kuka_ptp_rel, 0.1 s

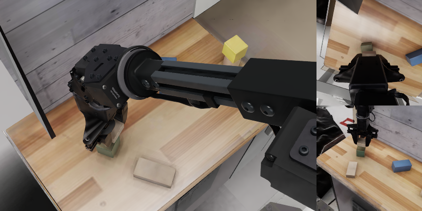R joints 12 14 25 0 50 -10, 300 60 72, 2 1 -100, 36 -93 0, 28. Camera 94 157 568, 34 -31 -89, -67 -75 1

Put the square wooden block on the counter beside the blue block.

PTP_REL {A1 -3.29, A2 -0.40, A3 1.19, A4 -0.09, A5 -0.89, A6 7.26}
GRIP(18.0)
